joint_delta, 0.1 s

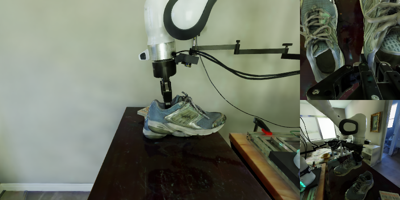R joints 6 2 -22 -137 -4 132 -16, 443 -137 171, -13 -3 -99, -6 100 -2, 14. Camera 465 387 377, 8 -94 -33, -100 -8 0

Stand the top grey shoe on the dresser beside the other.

R513529513470502564542487
